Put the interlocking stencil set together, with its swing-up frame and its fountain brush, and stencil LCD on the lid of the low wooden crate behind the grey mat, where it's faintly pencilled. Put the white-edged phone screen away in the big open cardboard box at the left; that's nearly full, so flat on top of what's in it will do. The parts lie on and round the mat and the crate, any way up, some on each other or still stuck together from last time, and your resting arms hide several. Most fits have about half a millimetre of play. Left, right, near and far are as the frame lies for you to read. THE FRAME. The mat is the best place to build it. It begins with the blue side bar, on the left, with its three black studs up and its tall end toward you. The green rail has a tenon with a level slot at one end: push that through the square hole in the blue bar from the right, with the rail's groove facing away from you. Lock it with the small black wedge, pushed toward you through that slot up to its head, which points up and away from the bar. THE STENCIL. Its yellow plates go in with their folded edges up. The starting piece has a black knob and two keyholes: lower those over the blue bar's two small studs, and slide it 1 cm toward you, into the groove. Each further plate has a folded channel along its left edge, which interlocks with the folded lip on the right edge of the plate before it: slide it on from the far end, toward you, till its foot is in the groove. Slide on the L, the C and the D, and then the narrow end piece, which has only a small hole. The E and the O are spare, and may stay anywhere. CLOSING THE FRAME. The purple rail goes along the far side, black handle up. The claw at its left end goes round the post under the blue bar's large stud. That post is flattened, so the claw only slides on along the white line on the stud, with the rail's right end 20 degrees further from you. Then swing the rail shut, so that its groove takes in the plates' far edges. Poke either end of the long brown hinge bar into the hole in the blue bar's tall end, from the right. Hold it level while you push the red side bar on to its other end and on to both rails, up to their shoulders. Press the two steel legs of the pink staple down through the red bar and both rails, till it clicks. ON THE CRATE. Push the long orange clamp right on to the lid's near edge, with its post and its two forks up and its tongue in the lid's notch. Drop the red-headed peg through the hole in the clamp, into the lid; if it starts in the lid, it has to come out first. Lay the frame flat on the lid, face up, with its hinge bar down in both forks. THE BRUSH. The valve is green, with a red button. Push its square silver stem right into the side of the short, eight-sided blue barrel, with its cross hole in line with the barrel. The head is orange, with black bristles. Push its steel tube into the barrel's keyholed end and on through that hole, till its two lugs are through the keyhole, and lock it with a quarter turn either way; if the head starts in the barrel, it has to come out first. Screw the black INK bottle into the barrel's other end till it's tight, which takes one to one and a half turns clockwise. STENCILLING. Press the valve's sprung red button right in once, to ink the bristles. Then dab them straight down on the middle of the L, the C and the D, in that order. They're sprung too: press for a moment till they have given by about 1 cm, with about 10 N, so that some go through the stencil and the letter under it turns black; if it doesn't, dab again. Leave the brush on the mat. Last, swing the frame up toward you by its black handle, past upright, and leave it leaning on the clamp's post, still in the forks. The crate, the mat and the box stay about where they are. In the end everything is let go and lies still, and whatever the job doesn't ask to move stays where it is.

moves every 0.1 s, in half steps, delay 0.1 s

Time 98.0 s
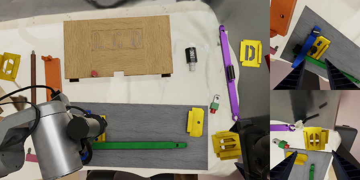C584 R570670227503600501513501401088e617584183 L471676236506600499578496562049e407610211

L500500498496406500500
L500502496494406500500
L479506485494438490500e460496462
L457510472497470480500e419472440
